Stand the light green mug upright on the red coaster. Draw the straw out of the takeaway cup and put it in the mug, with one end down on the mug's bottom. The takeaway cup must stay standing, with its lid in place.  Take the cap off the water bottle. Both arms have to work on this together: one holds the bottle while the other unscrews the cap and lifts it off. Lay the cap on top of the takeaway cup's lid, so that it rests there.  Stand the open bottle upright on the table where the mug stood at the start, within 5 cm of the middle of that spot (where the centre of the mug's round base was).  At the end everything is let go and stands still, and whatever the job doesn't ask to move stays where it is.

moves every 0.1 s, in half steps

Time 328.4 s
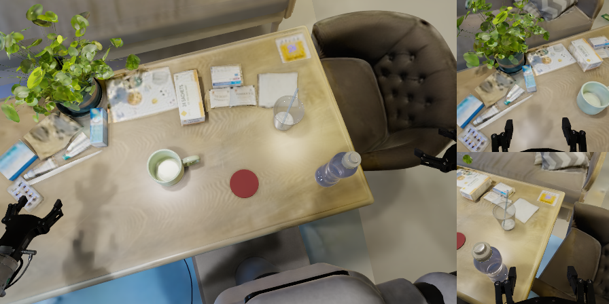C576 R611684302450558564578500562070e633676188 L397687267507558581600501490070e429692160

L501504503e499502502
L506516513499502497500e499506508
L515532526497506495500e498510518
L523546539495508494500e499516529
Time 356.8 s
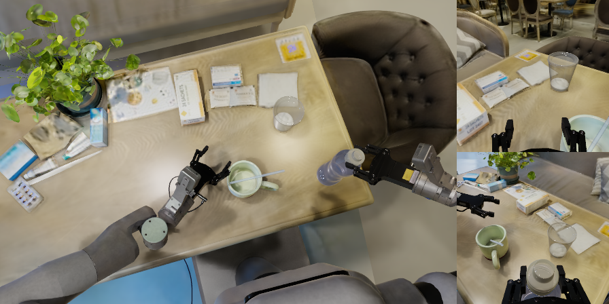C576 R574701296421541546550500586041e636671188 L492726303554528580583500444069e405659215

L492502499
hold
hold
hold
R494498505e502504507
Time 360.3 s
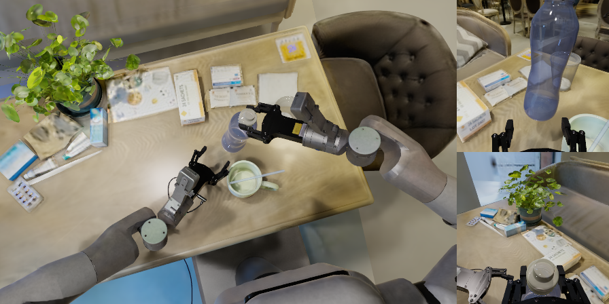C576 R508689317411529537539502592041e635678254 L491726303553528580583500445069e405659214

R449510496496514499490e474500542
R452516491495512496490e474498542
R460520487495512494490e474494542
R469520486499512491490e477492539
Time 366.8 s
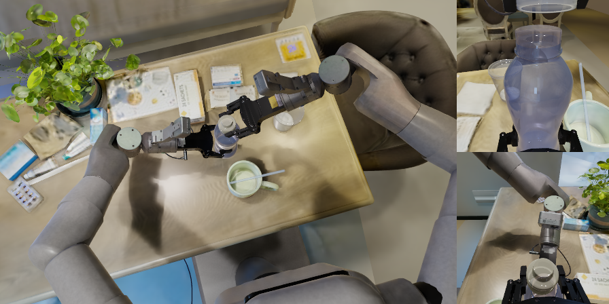C576 R497689312413541473470500596041e618661283 L500727314595528511511500401050e425663243

R501492503
R501492503 L500496500
R501490503 L500496500
R501490504 L500496500
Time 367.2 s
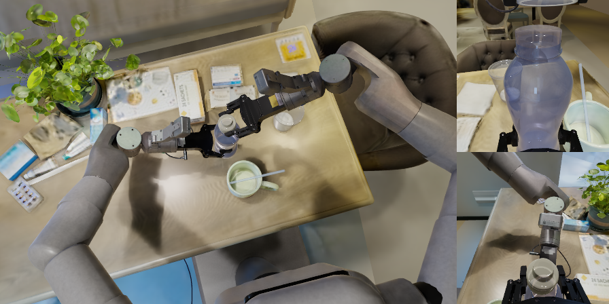C576 R497687312413541473470500596041e618660283 L500727314595528511511500401050e425663243

R501492503
R501496503
hold
R501498504
R501498504
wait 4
L478502497500496500490e488498490
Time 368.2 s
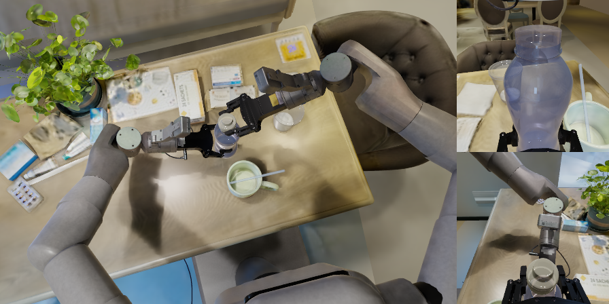C576 R497687312413541473471500596041e618660283 L500726314595528511512500401050e423663242

L424512488500486500490e463490465
L360522472499472502490e435480433
L320528451499462504490e420472407
L319522436500460500490e426470397
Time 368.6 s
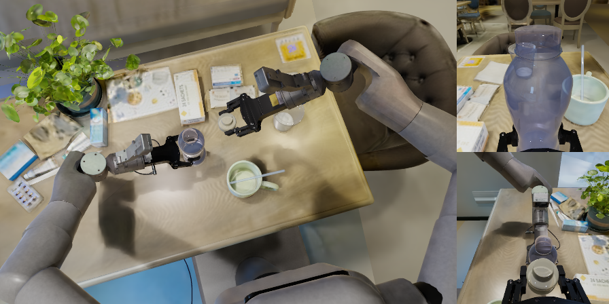C576 R497687312413541473471500596041e618660283 L472730307591528530531501405050e413659230

L349516435499464497490e446474407
L402510452498476499490e468482437
L461502477500490500490e486492470
L493498496
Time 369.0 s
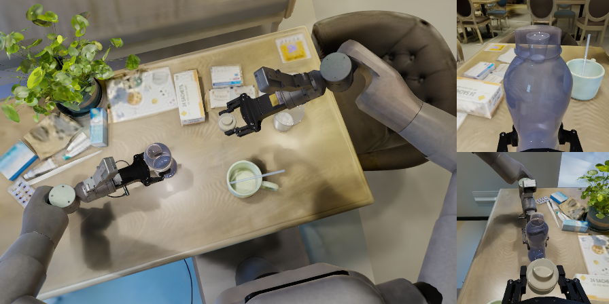C576 R497687312413541473471500596041e618660283 L455731300586528543545500411050e406656218

hold
hold
hold
R514514515500506500490e509504492
R552552554499520504490e529516476
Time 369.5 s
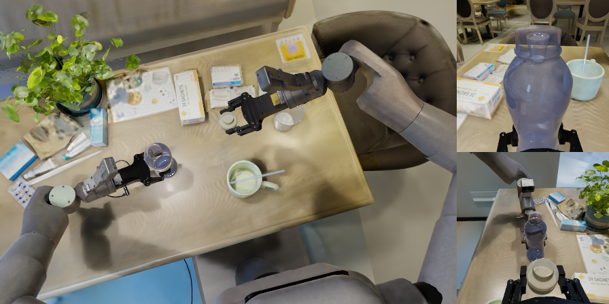C576 R499688315411539476474499596041e620661281 L455731300586527543545500411050e406656218

R608606597496536505490e551526451
R662652610494546500490e565528435
R694664595495548494490e567520429
R687646564499540491490e558510437
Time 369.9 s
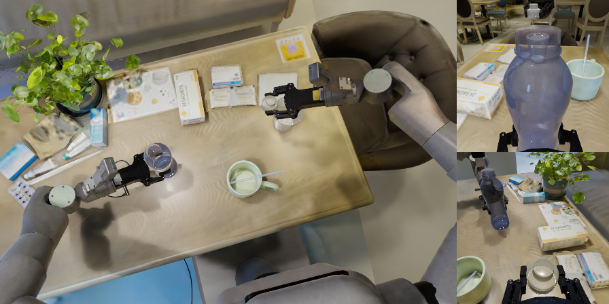C576 R529713335408538502502499600041e631665271 L455731300586527543545500411050e406656218

R633600530499526491490e537502457
R559548506497512495490e517500480
R513512498
hold
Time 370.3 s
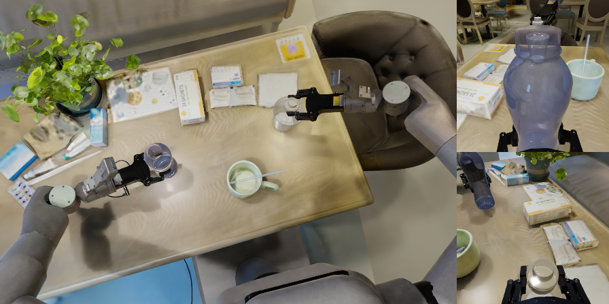C576 R541722338409541510511500599041e635665266 L455731300586527543545500411050e406656218

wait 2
R498514499 L501508498
R499526502 L501518498
R500530500 L501520498
R499526496 L501518498
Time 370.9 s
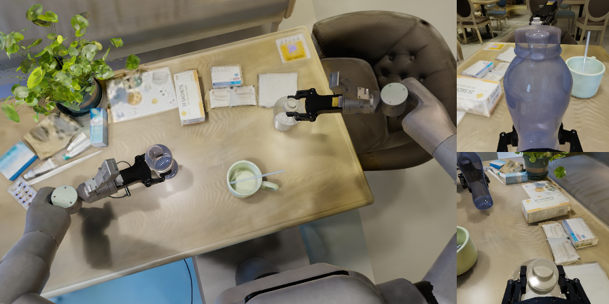C576 R542725338409540511511500599041e634666267 L455734299586527543545500411050e407658219

R497524495 L501518498
R497520497 L501516498
R499516497 L501512498
R499510496500498500519 L500504500498500499521
